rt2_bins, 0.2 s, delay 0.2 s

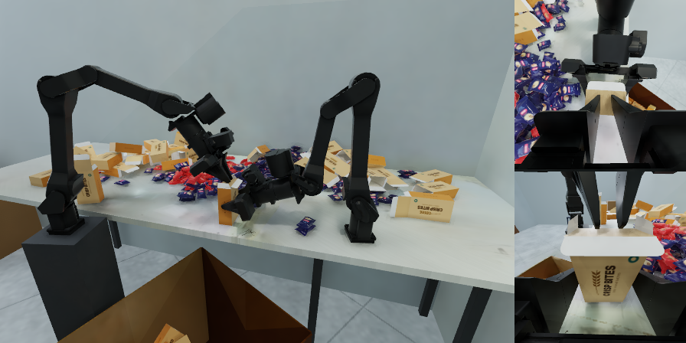R 70 -48 62, 18 92 -34, 98 -20 -1, 66. L 72 -44 132, -7 -59 -81, -99 11 0, 16. Camera -599 -159 405, 94 4 -35, 5 -100 0

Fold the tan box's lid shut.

0 128 128 128 128 128 128 67 129 133 144 128 128 128 206
